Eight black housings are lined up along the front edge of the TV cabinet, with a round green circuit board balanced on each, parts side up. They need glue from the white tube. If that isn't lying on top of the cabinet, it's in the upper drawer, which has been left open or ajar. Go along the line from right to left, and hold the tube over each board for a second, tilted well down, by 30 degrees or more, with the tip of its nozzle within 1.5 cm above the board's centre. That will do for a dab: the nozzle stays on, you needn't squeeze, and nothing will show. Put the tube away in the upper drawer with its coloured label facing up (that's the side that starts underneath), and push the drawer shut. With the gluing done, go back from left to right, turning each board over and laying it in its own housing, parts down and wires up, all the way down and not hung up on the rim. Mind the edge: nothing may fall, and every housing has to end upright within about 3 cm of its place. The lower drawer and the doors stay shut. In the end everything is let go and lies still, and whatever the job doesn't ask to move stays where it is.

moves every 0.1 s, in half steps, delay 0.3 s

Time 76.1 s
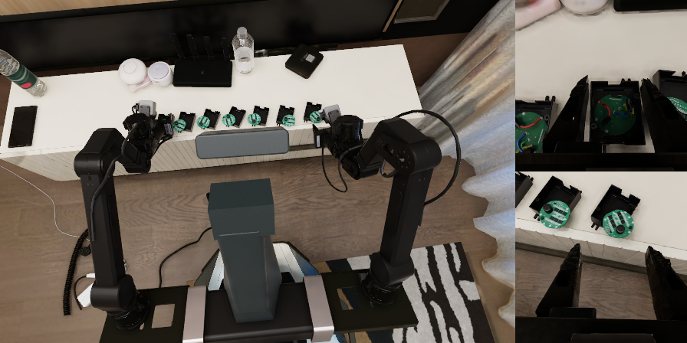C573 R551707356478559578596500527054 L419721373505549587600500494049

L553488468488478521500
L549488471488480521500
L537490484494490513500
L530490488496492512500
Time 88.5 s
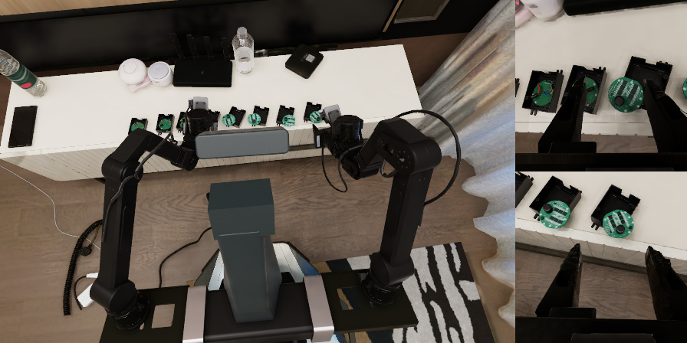C573 R551707355478559578596500527054 L450713367476554580596526511053

L515500495480518540500
L506500498461540574500
L504502499452548583500
L506500498451548581500
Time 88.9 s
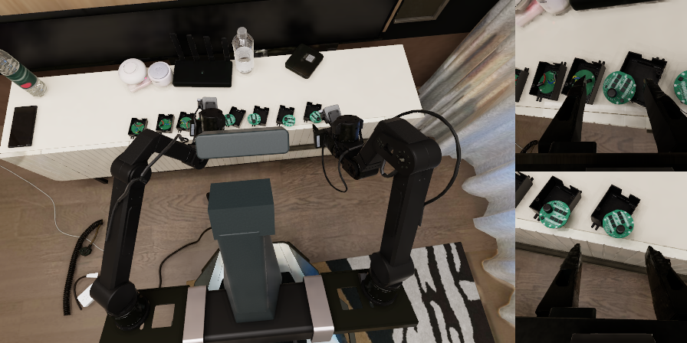C573 R551707355478559578596500527054 L454712365465554577591538515053

L504498499450550580500
L506500498448550578500
L504500499445550577500
L506500498442550574500
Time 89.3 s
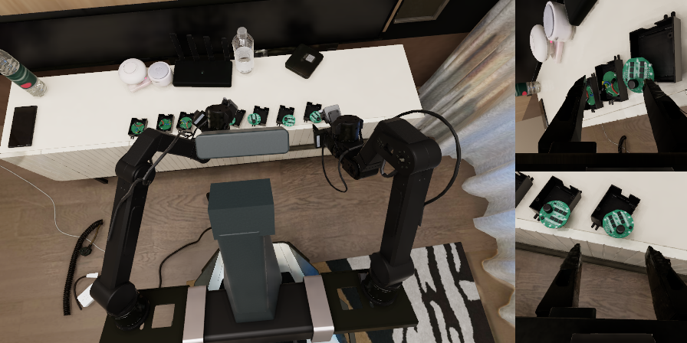C573 R551707355478559578596500527054 L454712365457556571551580468053

L504498499440550573500
L504498501440552573500
L504498501438552569500
L504500499436552567500
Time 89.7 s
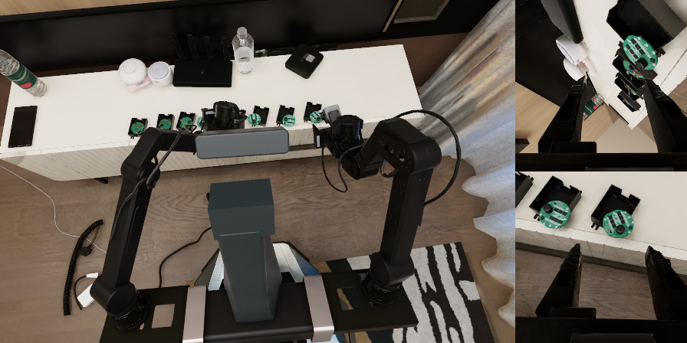C573 R551707355478559578596500527054 L454712364450557565486569429053

L504504501457532544500
L503510501483512518500
L503512501490506509500
L498514501490504509500
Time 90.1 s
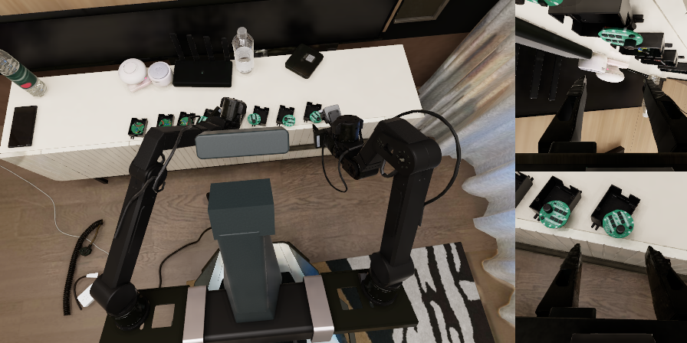C573 R551707355478559578596500527054 L453712364444559558437516424053

L498514501489504510500
L498514501489506510500
L498508501494504506500
hold
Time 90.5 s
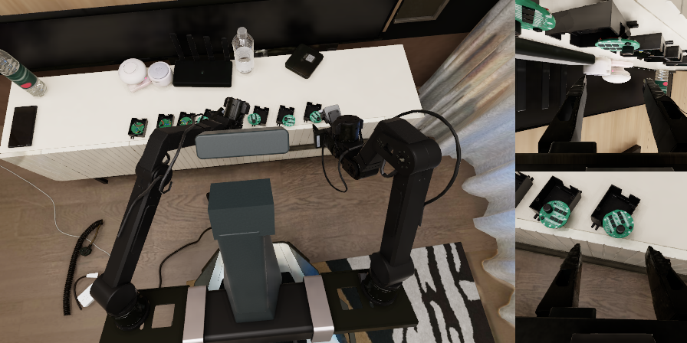C573 R551707355478559578596500527054 L454715365442559557433506426053

hold
hold
L492514503
L490530508
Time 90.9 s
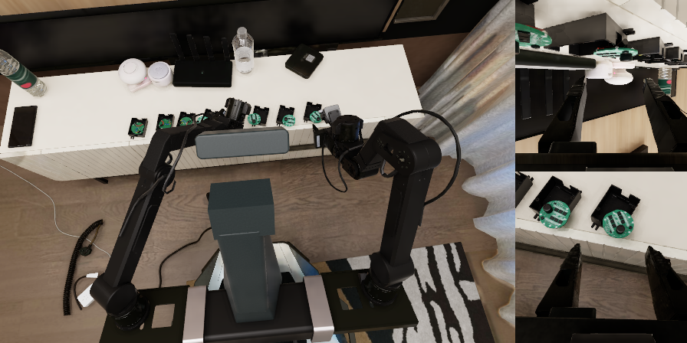C573 R551707355478559578596500527054 L454716365441559556431501427053

L486540509
L489546504
L492534503
L494526502
L496514501
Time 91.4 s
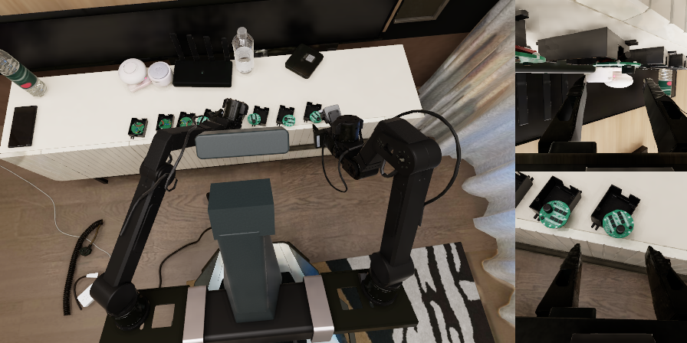C573 R551707355478559578596500527054 L452720367441558556432501427053

L500506500
L502504499498500501481
L502502499498500501481
L501502497497502499489
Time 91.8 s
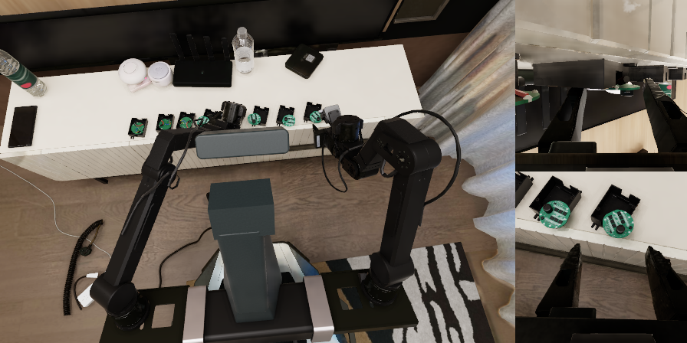C573 R551707355478559578596500527054 L451724367441558556432500427053

L501502497499502498494
L502502499500500500494
L500500500500500500494
L502486499500500500504
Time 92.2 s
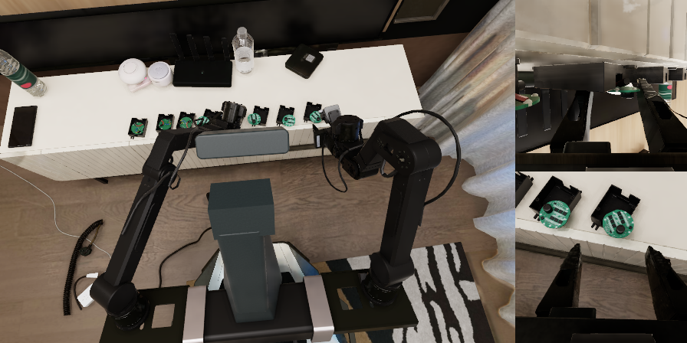C573 R551707355478559578596500527054 L451725367441558555432500427042

L500470500
L504460505504512494500
L511452513512522485500
L510460511517524482500
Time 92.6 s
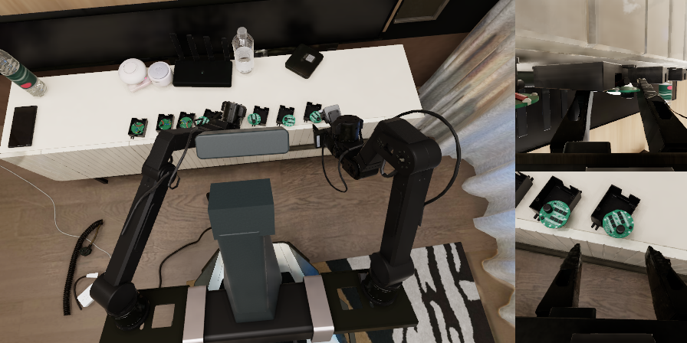C573 R551707355478559578596500527054 L451724367441559555432499427042

L509474508515524482500
L508484506513526483500
L504484507514526485500
L503480509516524484500
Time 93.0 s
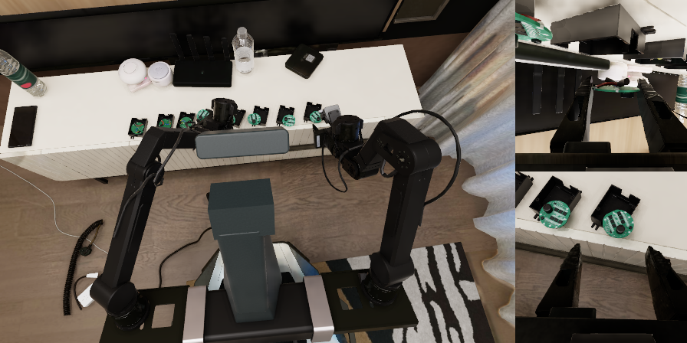C573 R551707355478559578596500527054 L453717370455559567422511438042

L503478509515524482500
L505480509513524483500
L503480509514524485500
L500486506514496453500
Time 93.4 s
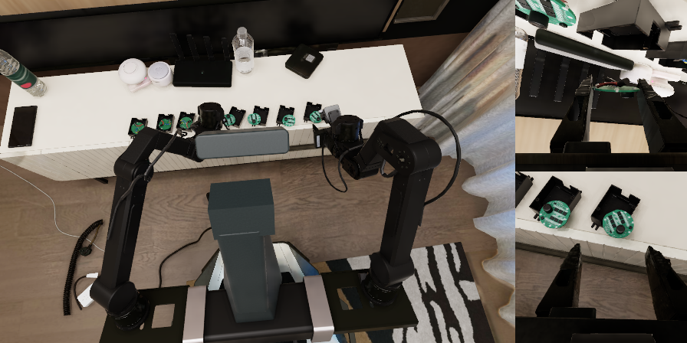C573 R551707355478559578596500527054 L456714371477556579414526457042

L494492502510468423500
L494494502507460413500
L496494501505460412500
L494494502500460411500
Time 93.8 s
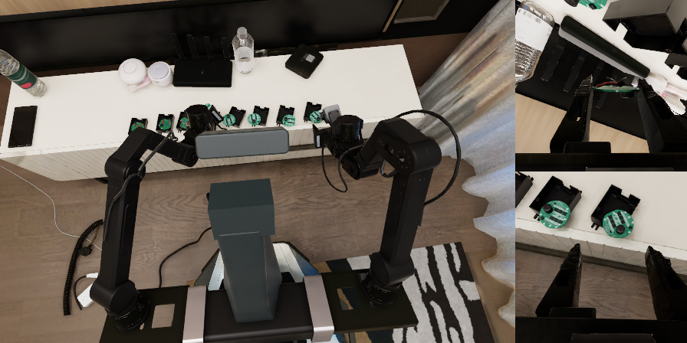C573 R551707355478559578596500527054 L458712373494552585418546466042

L494494502498462412500
L494492502496462413500
L494494502495462413500
L496494501492460412500
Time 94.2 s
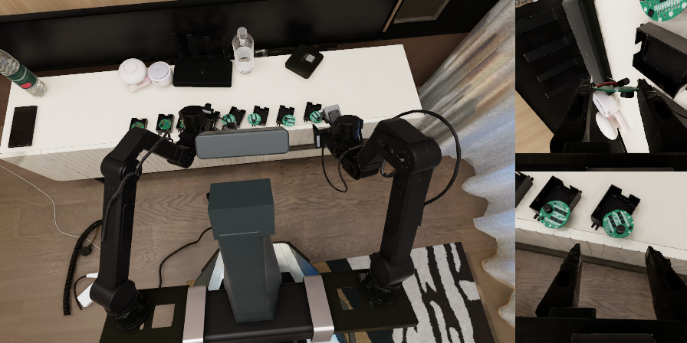C573 R551707355478559578596500527054 L458712372504552586484585450042

L497494503490460413500
L497494503488462413500
L495494504486462414500
L494494502482462413500
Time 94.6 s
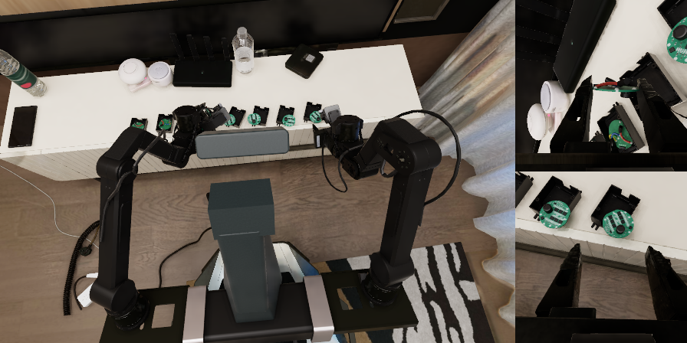C573 R551707355478559578596500527054 L458712372513551585553569450042

L496492501482464413500
L494494502491480453500
L494496502499494490500
L498494501
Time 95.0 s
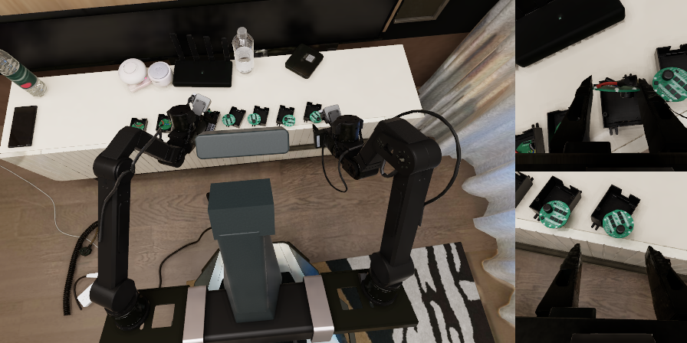C573 R551707355478559578596500527054 L459712373521550584591521464042

L500494500
L500494500
L499494503
L499494503
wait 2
